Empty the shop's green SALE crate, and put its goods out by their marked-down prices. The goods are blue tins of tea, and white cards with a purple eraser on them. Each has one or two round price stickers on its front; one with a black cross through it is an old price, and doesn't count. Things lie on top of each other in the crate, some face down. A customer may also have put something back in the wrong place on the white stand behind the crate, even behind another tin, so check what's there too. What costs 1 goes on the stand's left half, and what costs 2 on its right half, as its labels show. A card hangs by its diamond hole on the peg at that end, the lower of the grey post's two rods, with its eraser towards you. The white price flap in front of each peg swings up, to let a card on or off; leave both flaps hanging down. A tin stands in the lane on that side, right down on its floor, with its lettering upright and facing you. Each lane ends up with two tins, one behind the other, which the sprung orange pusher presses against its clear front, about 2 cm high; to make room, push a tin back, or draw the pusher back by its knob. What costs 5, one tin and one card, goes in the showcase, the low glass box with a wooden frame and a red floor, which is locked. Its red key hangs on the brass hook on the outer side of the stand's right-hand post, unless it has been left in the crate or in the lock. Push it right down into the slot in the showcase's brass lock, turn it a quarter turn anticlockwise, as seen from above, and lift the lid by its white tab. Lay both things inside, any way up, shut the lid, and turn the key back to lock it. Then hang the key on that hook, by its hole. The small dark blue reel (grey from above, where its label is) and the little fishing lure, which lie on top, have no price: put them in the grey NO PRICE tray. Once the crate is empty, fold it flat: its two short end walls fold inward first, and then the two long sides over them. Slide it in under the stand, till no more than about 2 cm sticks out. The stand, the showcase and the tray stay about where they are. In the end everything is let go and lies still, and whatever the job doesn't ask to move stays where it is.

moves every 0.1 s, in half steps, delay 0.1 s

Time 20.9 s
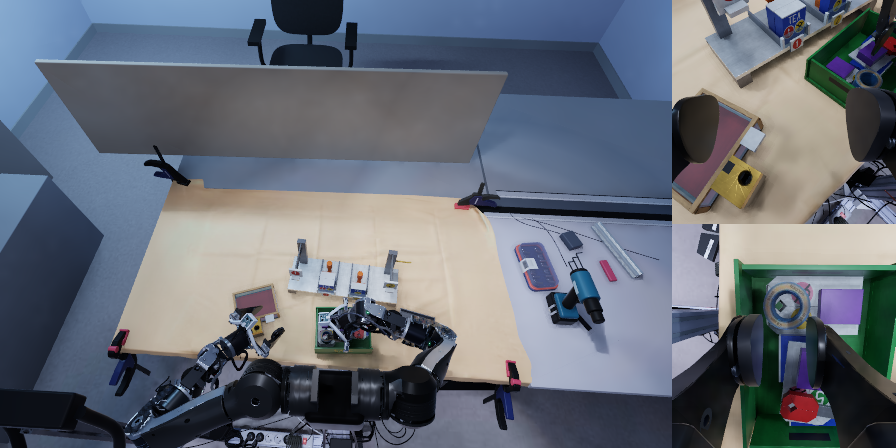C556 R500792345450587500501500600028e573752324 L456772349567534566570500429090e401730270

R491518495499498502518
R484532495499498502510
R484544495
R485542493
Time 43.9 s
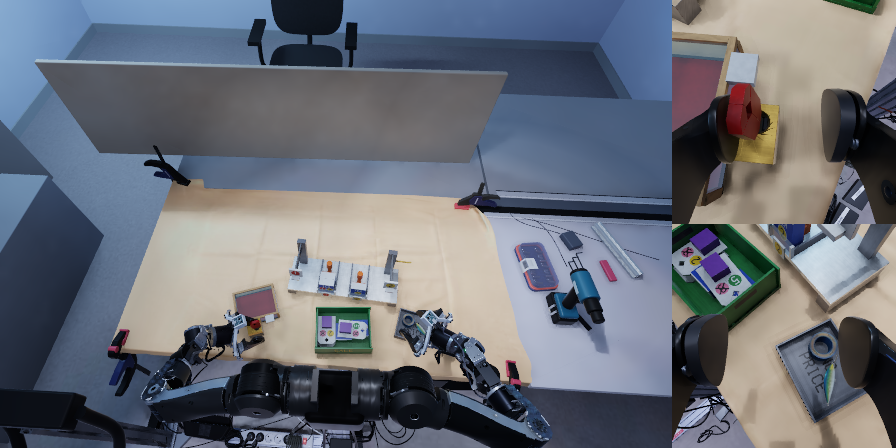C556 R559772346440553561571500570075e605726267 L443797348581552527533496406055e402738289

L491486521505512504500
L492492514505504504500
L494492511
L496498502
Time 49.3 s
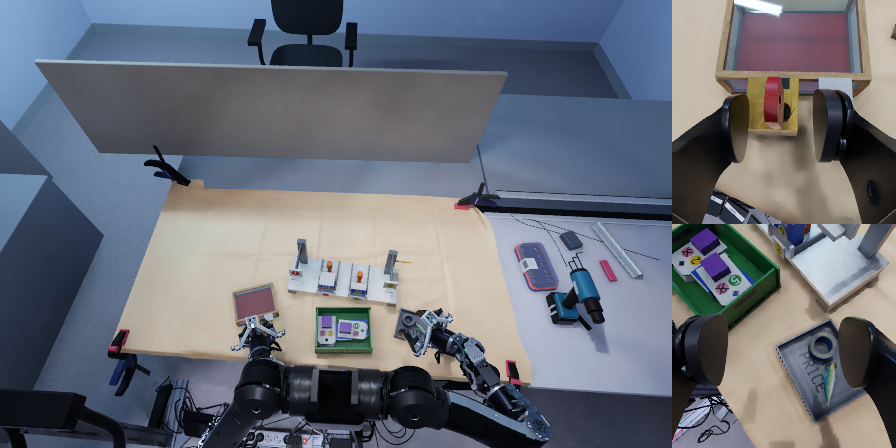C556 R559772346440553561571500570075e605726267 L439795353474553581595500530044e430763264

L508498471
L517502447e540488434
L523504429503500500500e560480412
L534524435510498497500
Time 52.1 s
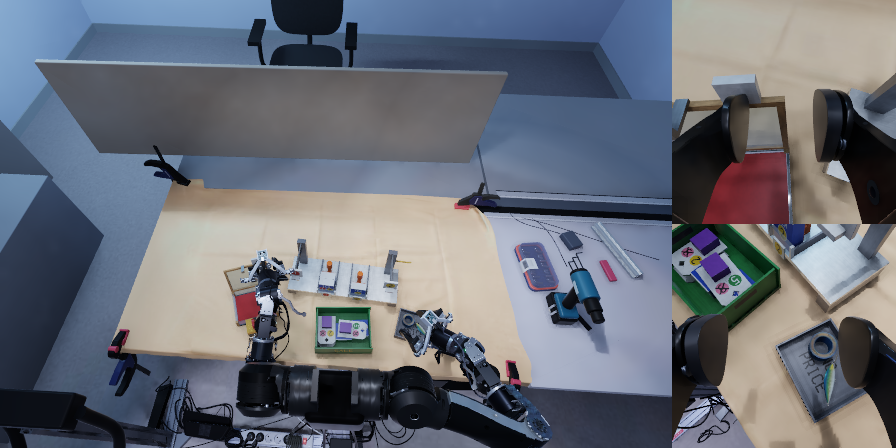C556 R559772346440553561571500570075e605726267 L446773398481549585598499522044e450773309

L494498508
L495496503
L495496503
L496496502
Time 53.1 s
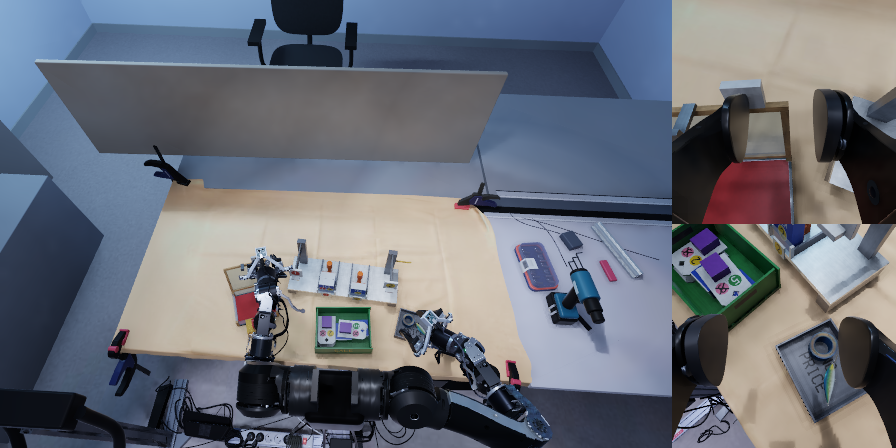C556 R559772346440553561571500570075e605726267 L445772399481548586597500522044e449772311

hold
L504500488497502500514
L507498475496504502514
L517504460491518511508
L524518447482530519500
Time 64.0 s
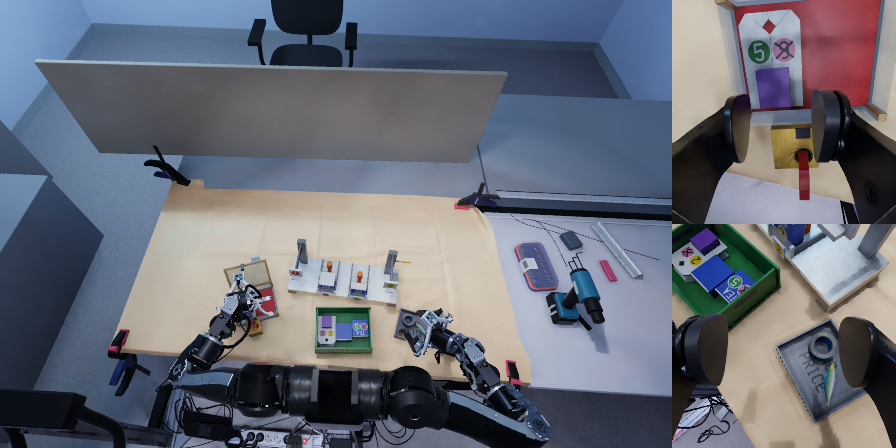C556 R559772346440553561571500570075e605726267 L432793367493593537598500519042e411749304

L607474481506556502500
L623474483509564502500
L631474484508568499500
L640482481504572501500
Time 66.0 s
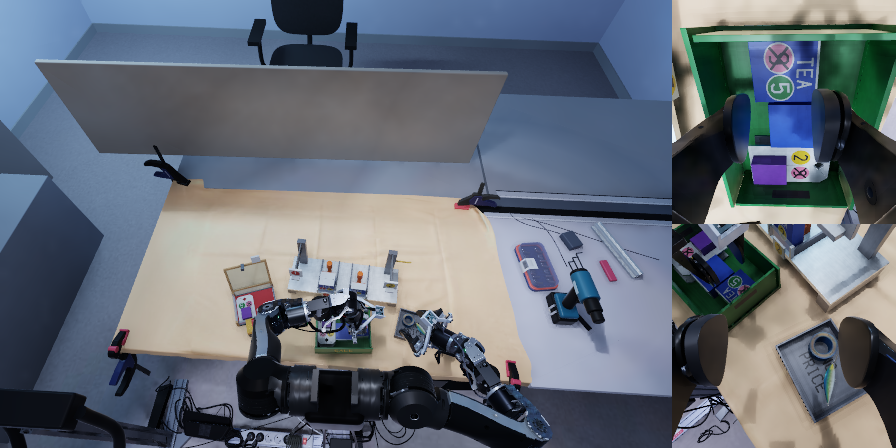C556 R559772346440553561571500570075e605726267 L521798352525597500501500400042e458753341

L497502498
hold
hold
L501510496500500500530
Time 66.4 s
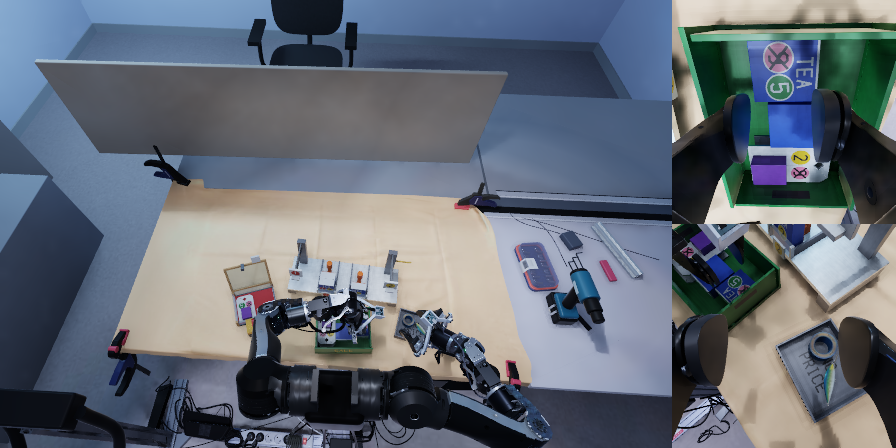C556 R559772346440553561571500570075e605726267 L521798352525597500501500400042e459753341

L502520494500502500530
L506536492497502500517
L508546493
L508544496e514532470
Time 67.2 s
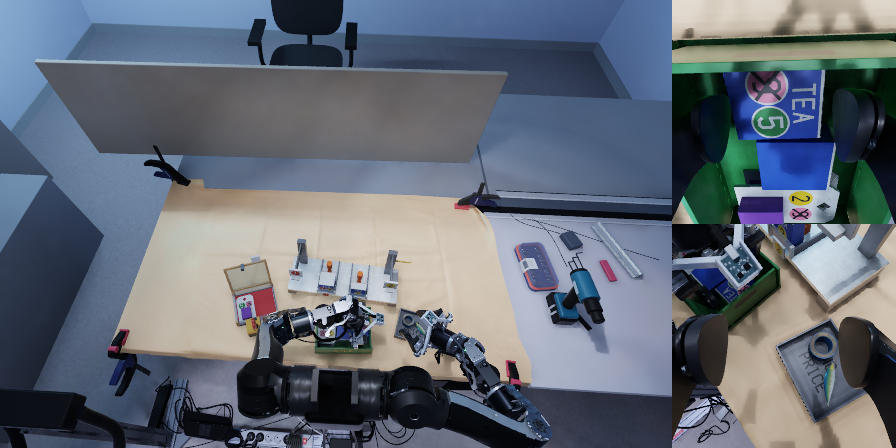C556 R559772346440553561571500570075e605726267 L523810351524597499500499400071e461759336

hold
hold
hold
L500500503500500500474
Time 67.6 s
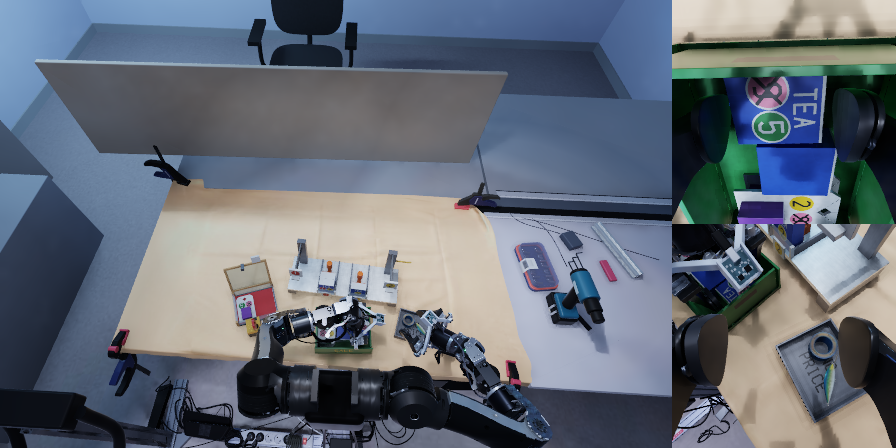C556 R559772346440553561571500570075e605726267 L523810352525597500500500400071e461759335

L499500502500500500474
L500498500500500500486
L500498500500500500492
L500500500500500500492
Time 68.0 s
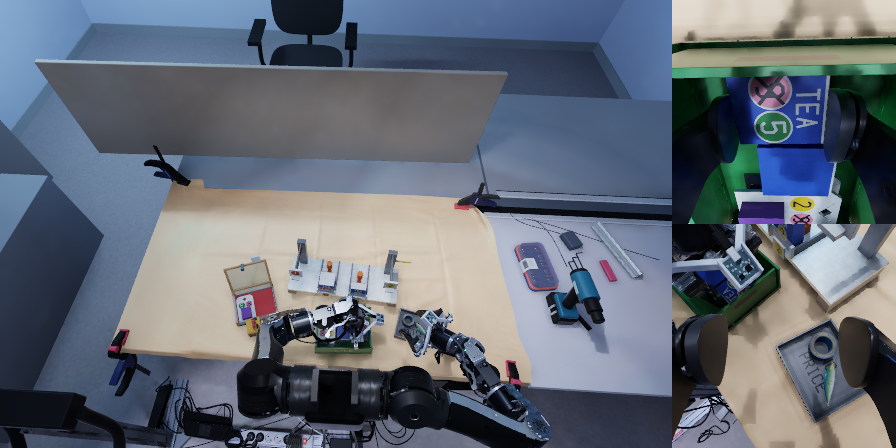C556 R559772346440553561571500570075e605726267 L523810352525597500500500400055e461759335

L500500500500500500491
L500484500
L500468500
L502450501
L502436507
L488428508501492498490
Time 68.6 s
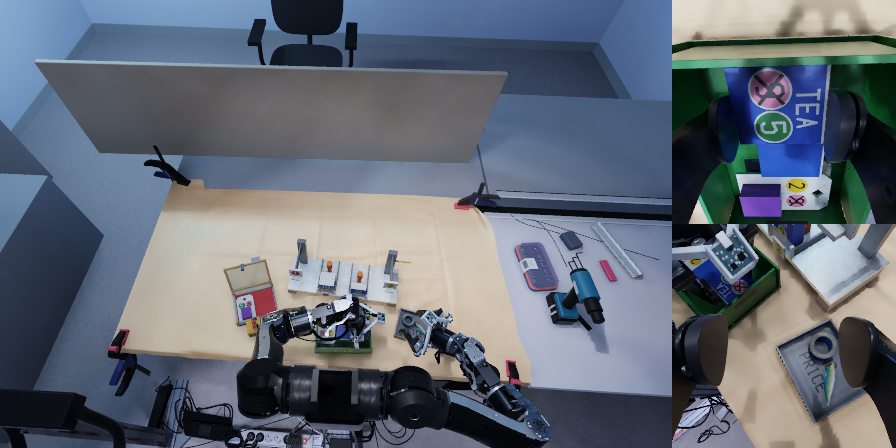C556 R559772346440553561571500570075e605726267 L523804351525597499500499400055e461758337

L473428512501482498490
L436450516498464499490
L404470518497450500490e405472506
L370484519493434502490e375466493
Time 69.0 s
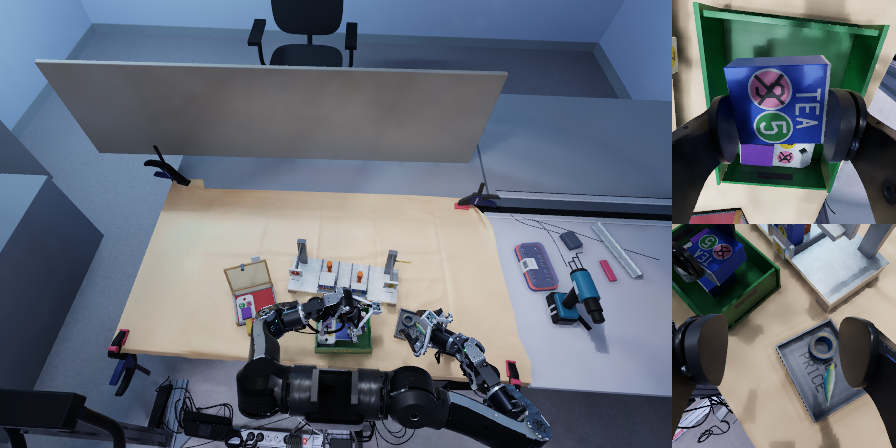C556 R559772346440553561571500570075e605726267 L517792351527596501518496402055e454755338

L349486526495428503490
L341490532496424505490
L342494535496422505490
L346506539498424506490e389452450
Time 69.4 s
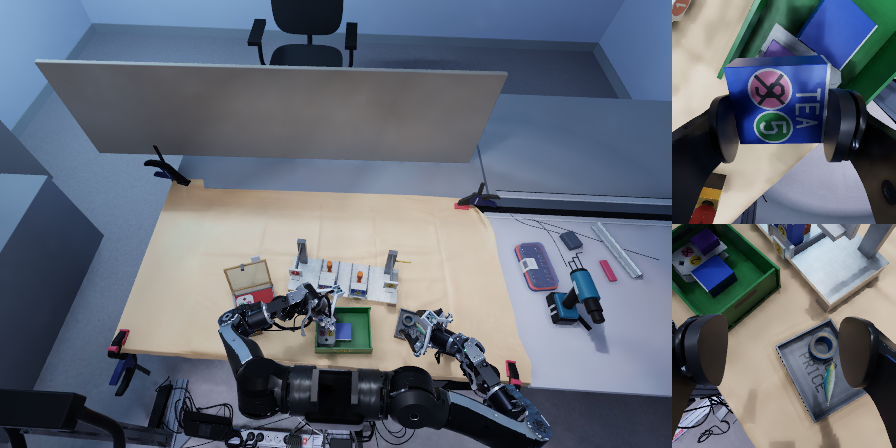C556 R559772346440553561571500570075e605726267 L490788356524597510563492423055e432749334

L349510546501426506490e405448452
L352512554503432510490
L361514558504434511490
L374518553503438510490
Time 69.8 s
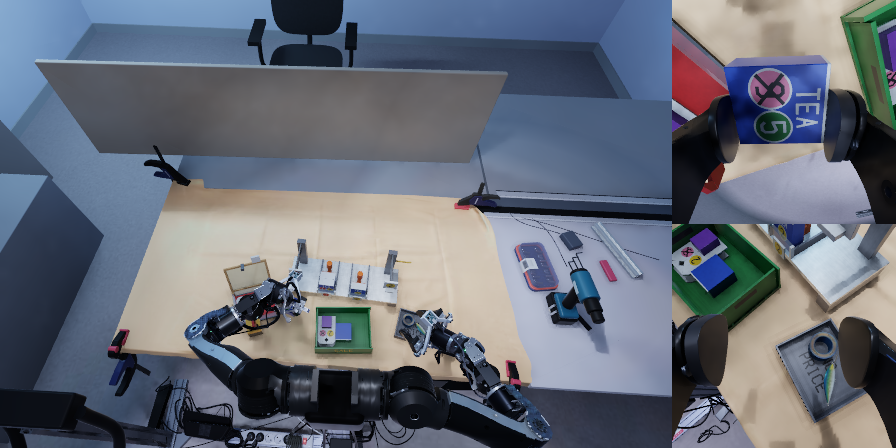C556 R559772346440553561571500570075e605726267 L464790366514597520592495462055e416742325

L382520549501440508490
L405516539502452507490
L427514531502462504490
L462522516502480501490
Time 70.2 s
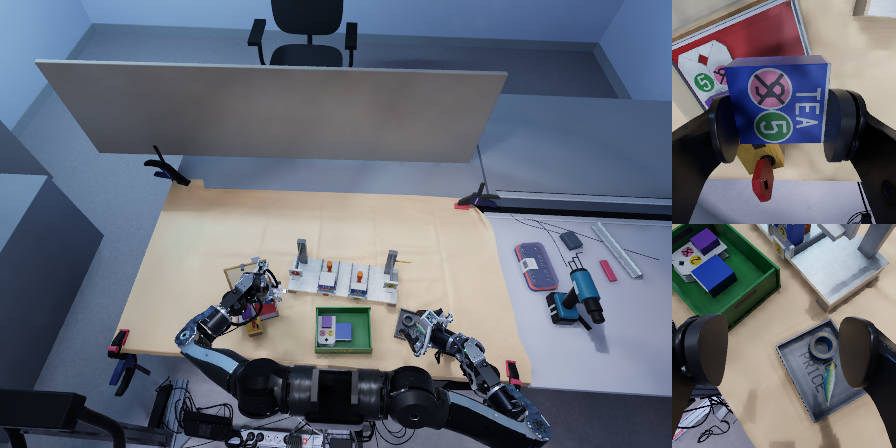C556 R559772346440553561571500570075e605726267 L444793375501597525600499498055e413741321

L482528506502492501490
L495522496
L500510497
hold
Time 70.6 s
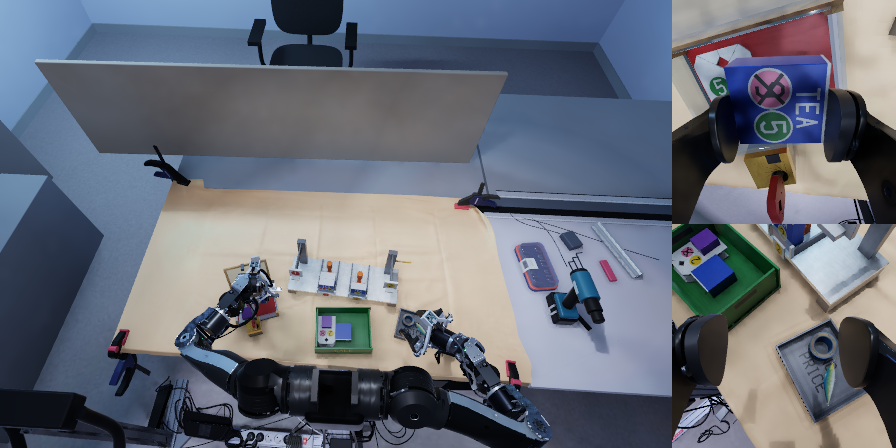C556 R559772346440553561571500570075e605726267 L439797376498597526600501505055e413742320

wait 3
L501508498498500499490
L502516497
L502532494496500499490
L503544492
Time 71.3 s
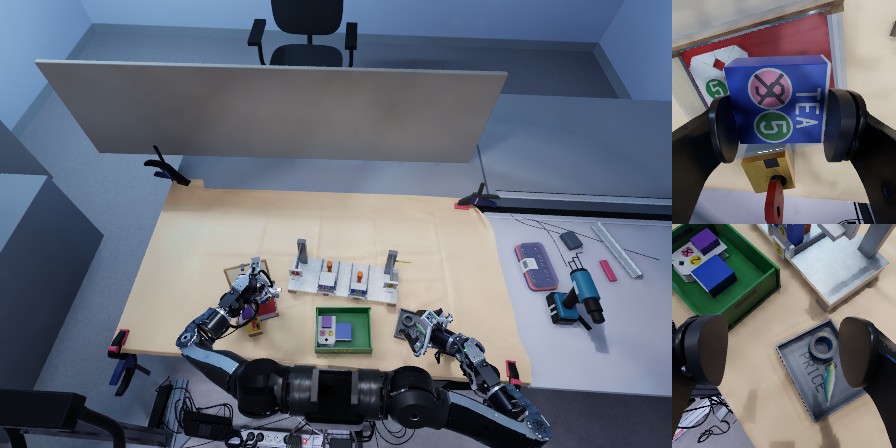C556 R559772346440553561571500570075e605726267 L439799376499597525600500505055e413743320

L504546495
L504546495
L502532497
L500520497e511520493
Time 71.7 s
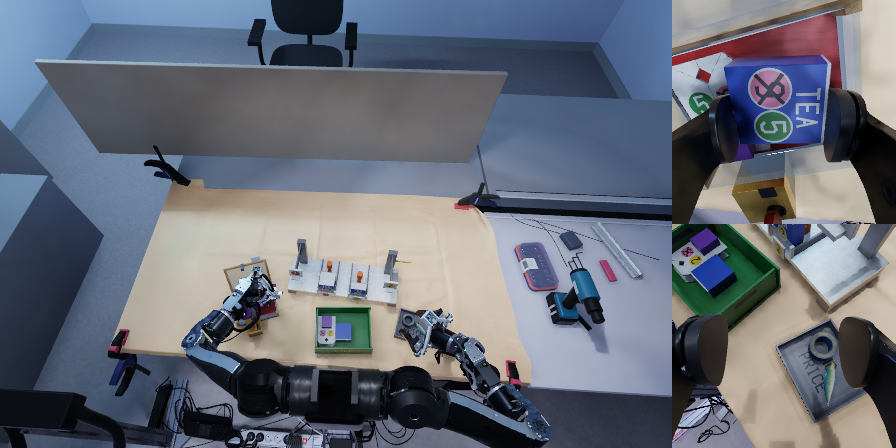C556 R559772346440553561571500570075e605726267 L439807377499597525600500506055e416746320

L498510499e508514493
L502506497
L502504494
hold
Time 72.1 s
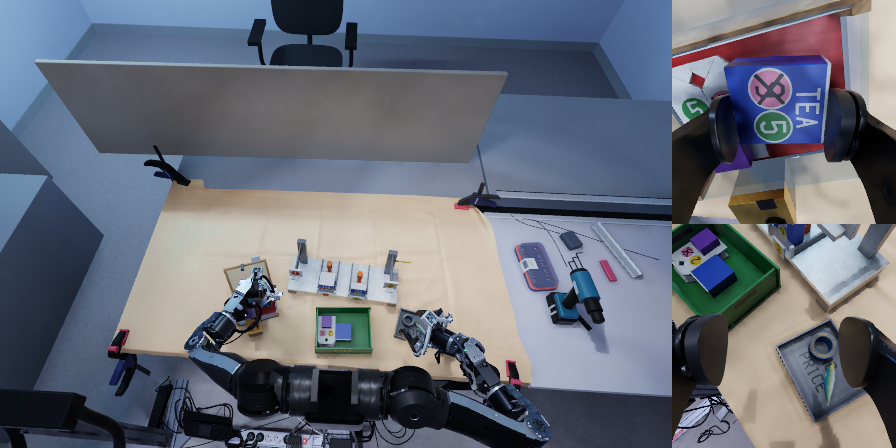C556 R559772346440553561571500570075e605726267 L439808377499597525600499505055e417748319

hold
hold
L501500498502500501514
L501500498502500501512
L501502498500502500507
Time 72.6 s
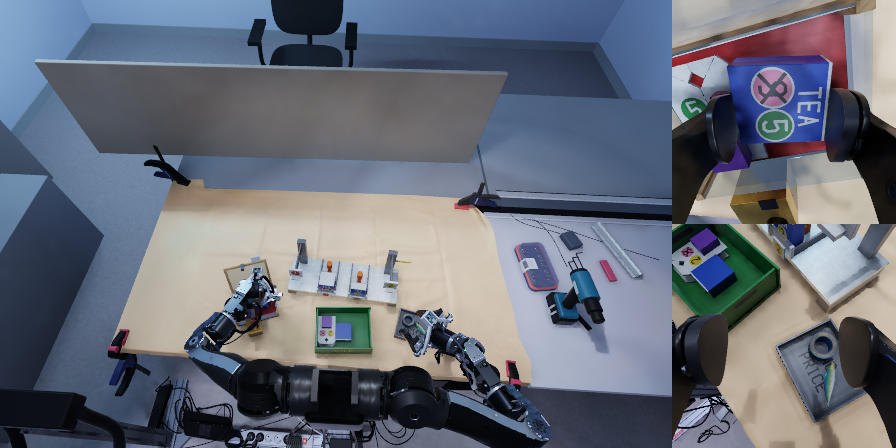C556 R559772346440553561571500570075e605726267 L439808377498597525600500506059e417748319

L501504498500502500506
L504502498500502500506
L502502497500502500506
L501488496500500500506
L501474493500500500506
L502444491500500500505
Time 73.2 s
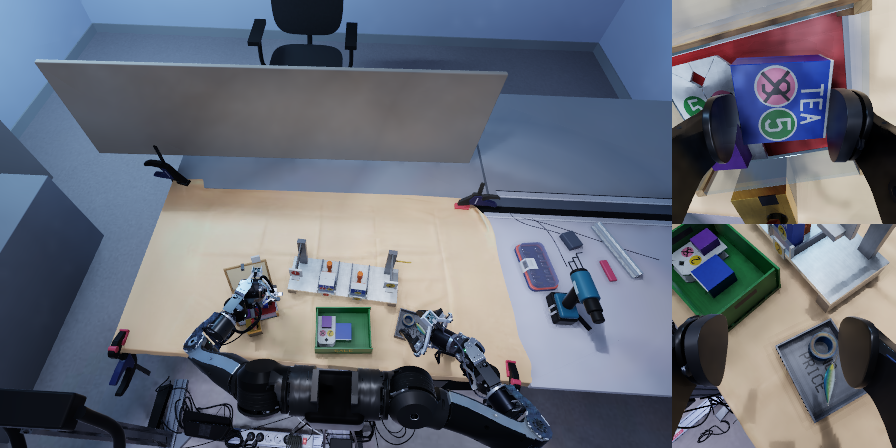C556 R559772346440553561571500570075e605726267 L439807376498597526600501505062e416747319

L499420492
L497396510506506499500
L491384524507508501500
L488368531510512500500
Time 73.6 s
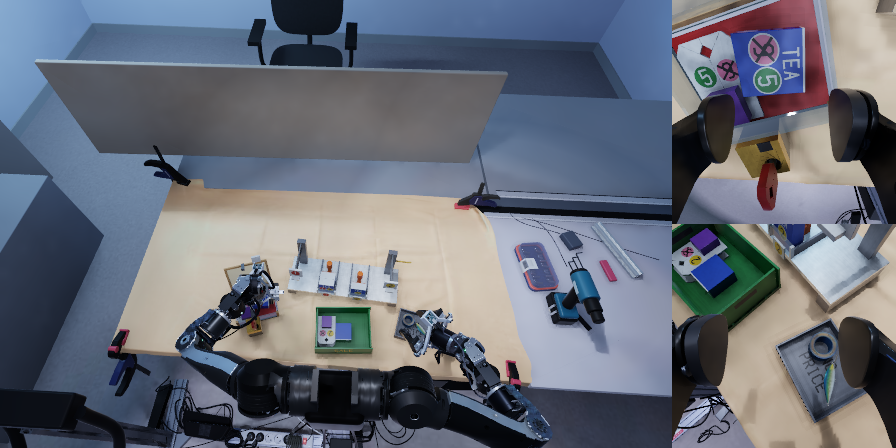C556 R559772346440553561571500570075e605726267 L442793374501597523600499500066e413742320

L490356538511516499500
L494360559517532498500
L499370578522546495500
L501386585522554492500e506438543
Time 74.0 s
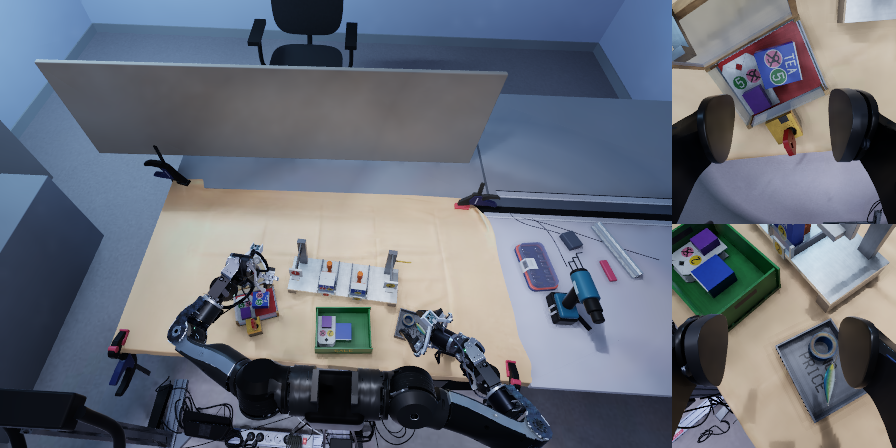C556 R559772346440553561571500570075e605726267 L441770380508596526597498477066e411732325

L507394587520558491500e514436547
L502436578519548495500
L503474567517540495500
L506538541508530496500
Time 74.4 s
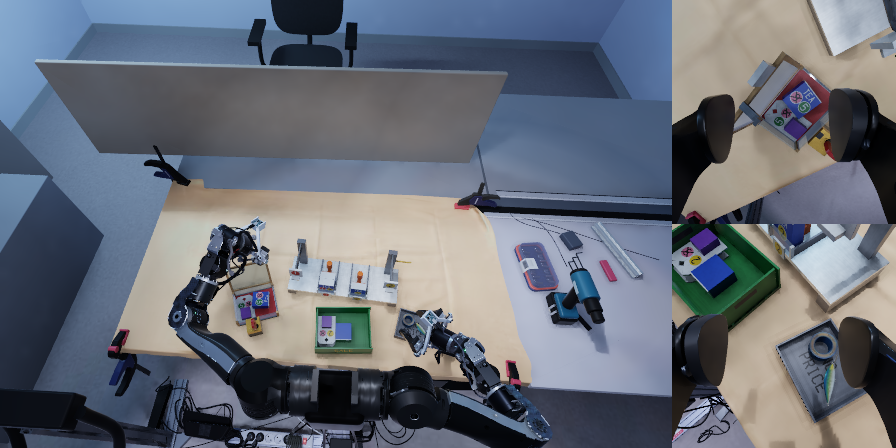C556 R559772346440553561571500570075e605726267 L442756395525592531580499440066e413725332

L503576528505518497500
L499590504500508500500
L499588489496502502500
L502554478
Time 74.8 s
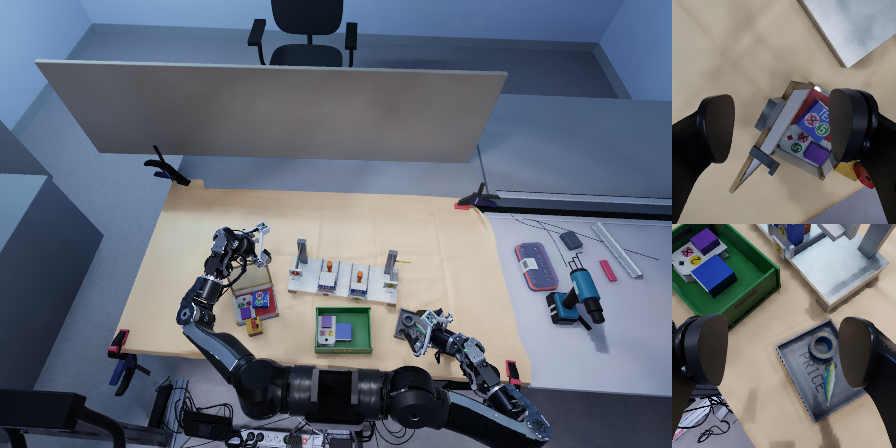C556 R559772346440553561571500570075e605726267 L444769400531590531571500430066e416729333

L501526473
L503498461
L503484448
L509486425499500502500
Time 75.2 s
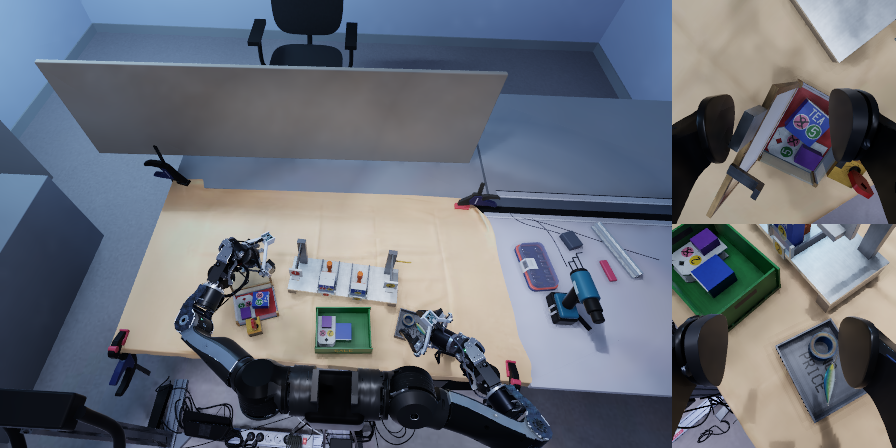C556 R559772346440553561571500570075e605726267 L446774394531590530570500428066e413732329

L511488412
L510504401493504509500
L507520395486506517500
L507542398484508520500
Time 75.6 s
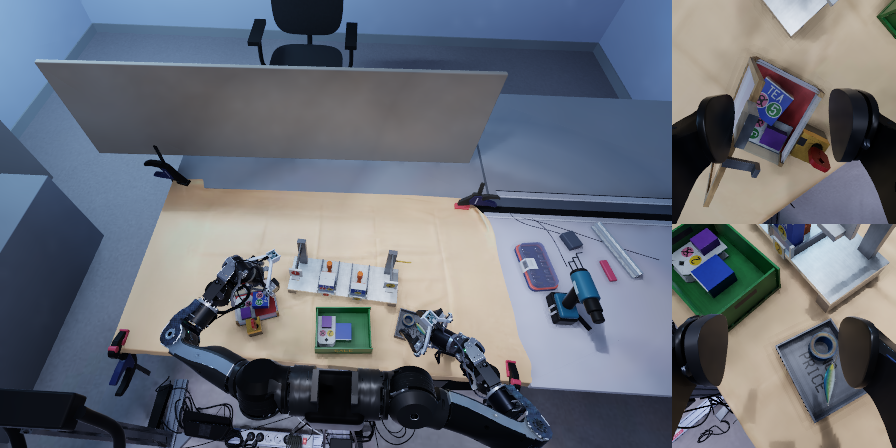C556 R559772346440553561571500570075e605726267 L451773377530592526567499426066e407731321

L508556404483510522500
L505574417483510522500
L508584429485510519500e507518498
L508586448490506513500e508522496
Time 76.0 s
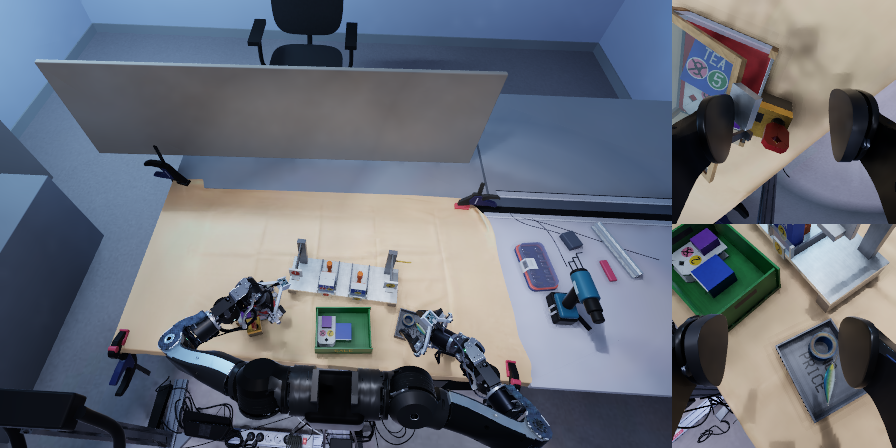C556 R559772346440553561571500570075e605726267 L453786359518598513562500422066e406733317

L507580465495504506500
L502556481
L499534489
L497512500
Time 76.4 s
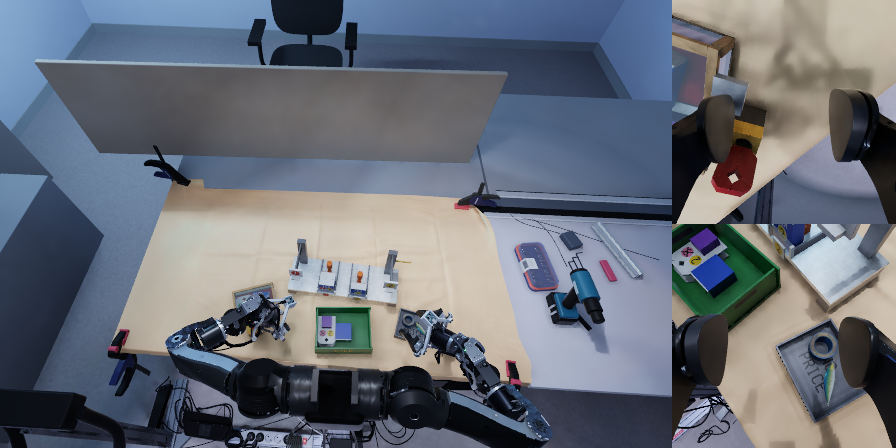C556 R559772346440553561571500570075e605726267 L455799352514599508559499419066e408737316

L496504505
L495504503
L495504503
L495504503
L496504502
L495504503
L495504503
L496504502
L496504502
L495504503
L495504503
L496504502
L493490505504494501466
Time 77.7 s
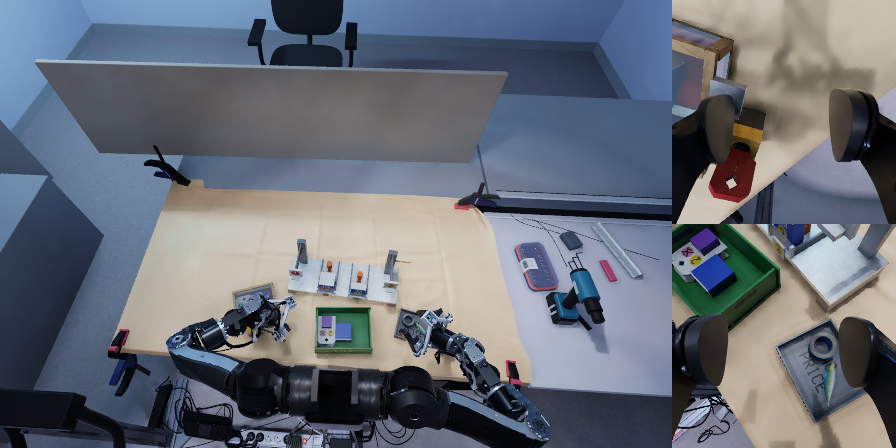C556 R559772346440553561571500570075e605726267 L455800352514599509559499419066e408738316

L492478507506490499466
L489458514517478495480
L480442528532464492500
L472434526544454489500
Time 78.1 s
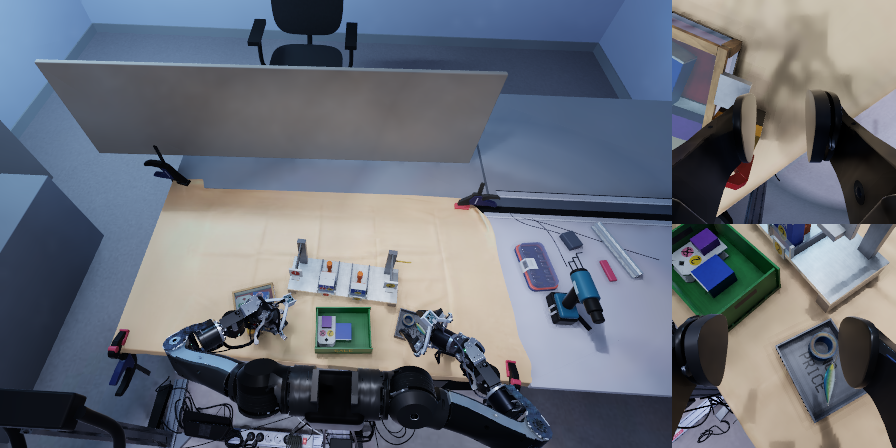C556 R559772346440553561571500570075e605726267 L455795353517597518567502426033e406736314

L465432521548446487500
L462450503546446488500
L463466491546446488500
L469486478536456490500
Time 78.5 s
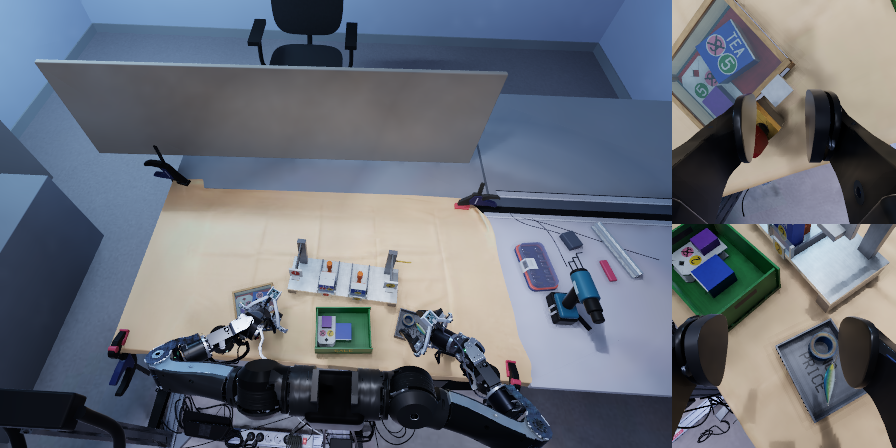C556 R559772346440553561571500570075e605726267 L451784358513582556590513459033e401732304

L476498476526468493500e522580392
L472518458531456487500
L466530440541440481500
L455550418547428479500e626614258
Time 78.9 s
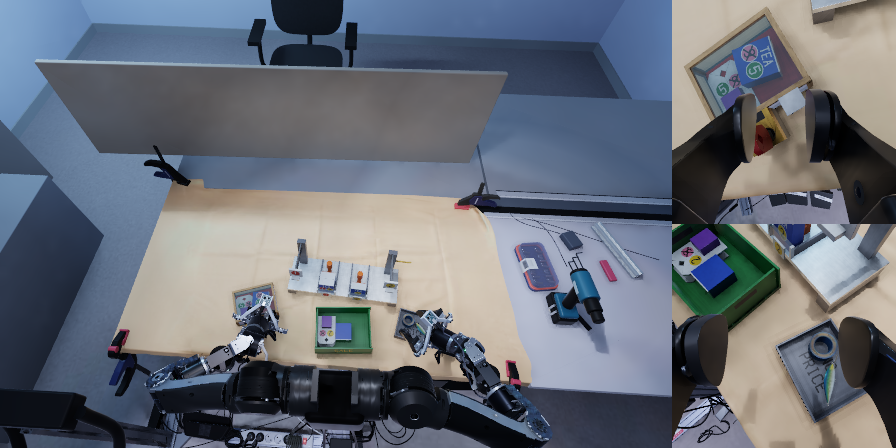C556 R559772346440553561571500570075e605726267 L449781358507567574596515478033e404740290

L443566398550420476500e660590241
L438576392538426482500
L445578392524438486500
L473564438502466491500e614520405
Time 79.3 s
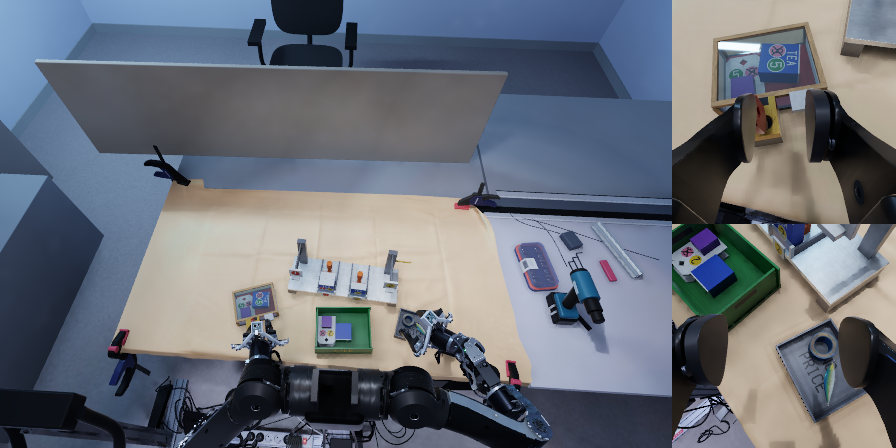C556 R559772346440553561571500570075e605726267 L444787348485539591599502515033e422755261

L484530498498486496500e580528467
L482504513503488500500
L488498508502494501500
L492496507
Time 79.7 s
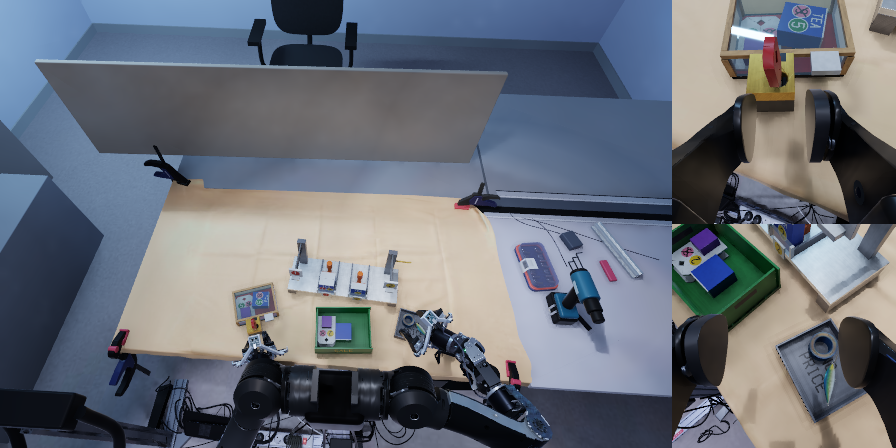C556 R559772346440553561571500570075e605726267 L442794344478540589597499525033e436758250

L491496505
L491496505
L491496505
L493496505
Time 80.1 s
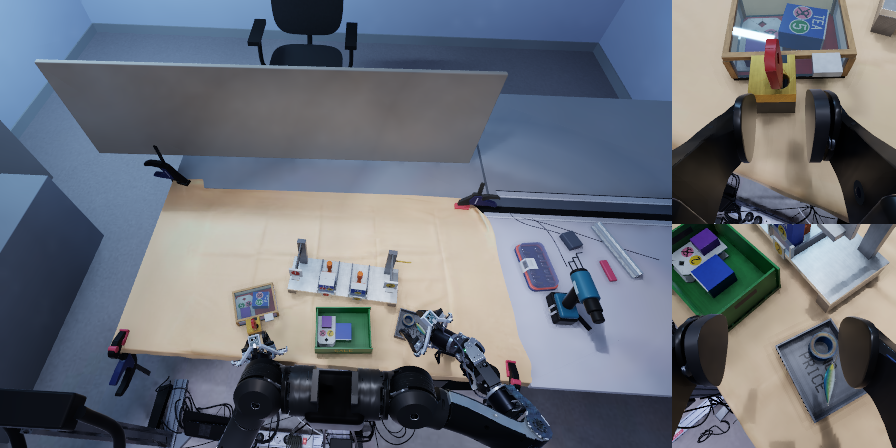C556 R559772346440553561571500570075e605726267 L442794344477540589597499525033e436758250

L495498503
hold
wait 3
L498500506502500501495
L494500511503500500495
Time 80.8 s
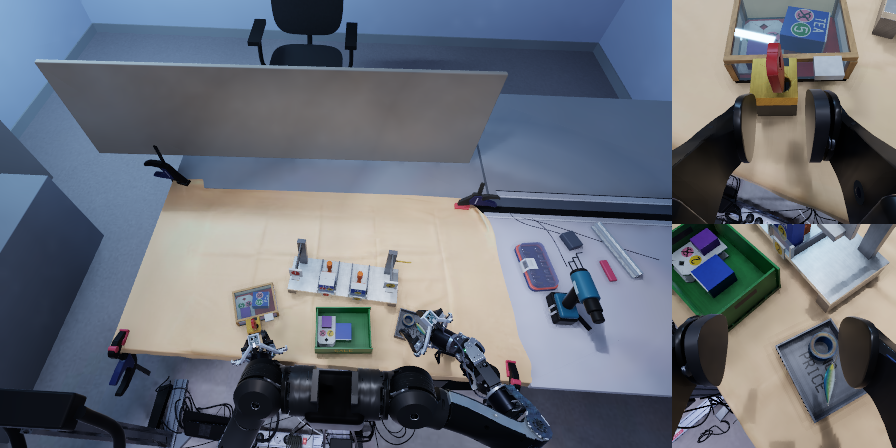C556 R559772346440553561571500570075e605726267 L441793345477539589597499525032e436758251

L492504519e529518505
L492510527e535526510
L492514527
L494512526
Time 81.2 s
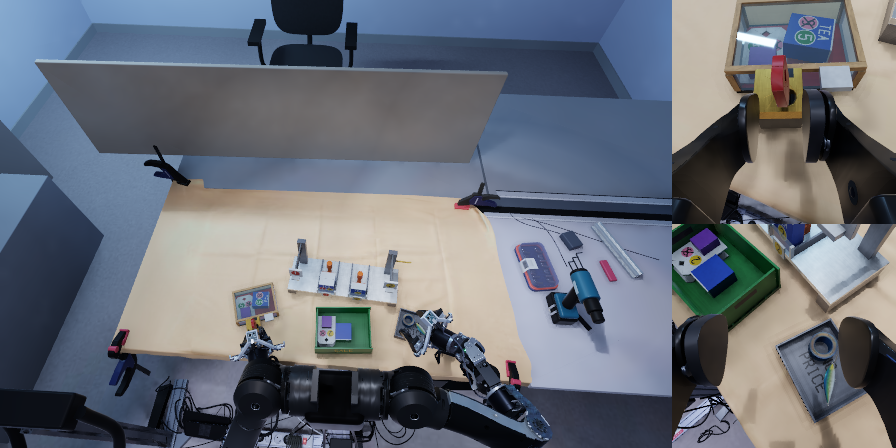C556 R559772346440553561571500570075e605726267 L439795349477538589597500525028e439761252

L498508519
L498506512498500499500e521512506
L500504503e520508501
hold
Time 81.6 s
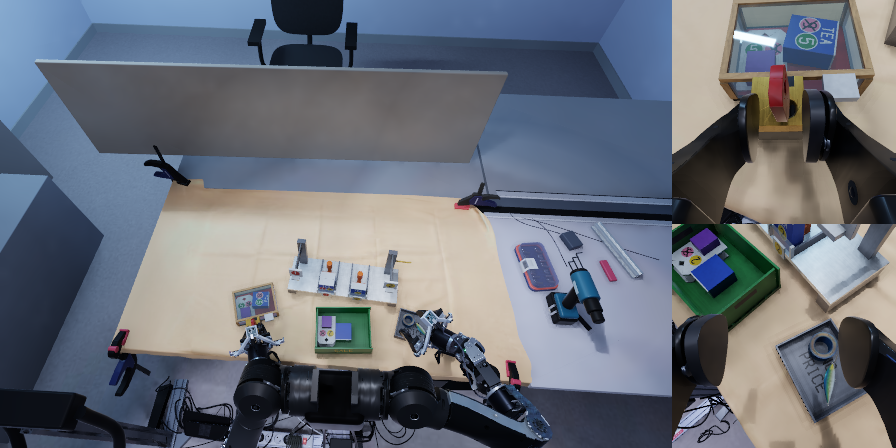C556 R559772346440553561571500570075e605726267 L438796352477539589597500525028e441764255

L503502500
hold
hold
hold
L501502498500500500472
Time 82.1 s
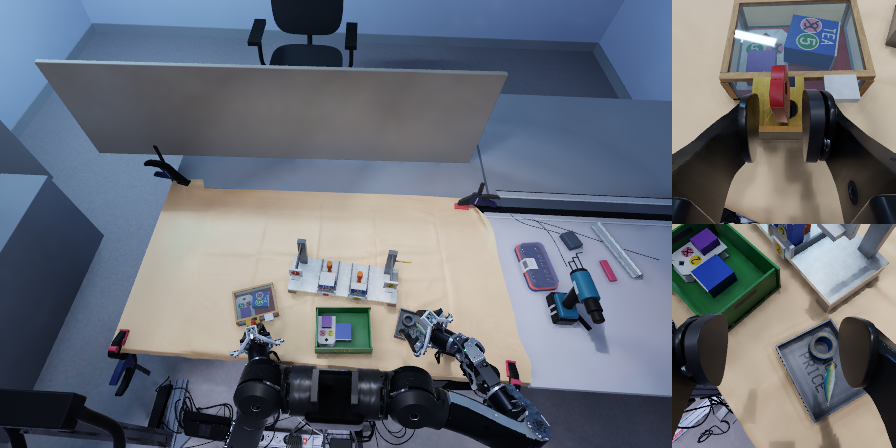C556 R559772346440553561571500570075e605726267 L438796352476539589597499526028e442764255

L500502500500500500472
L500500500500500500486
L498500499500498500494
L498500499500498500494
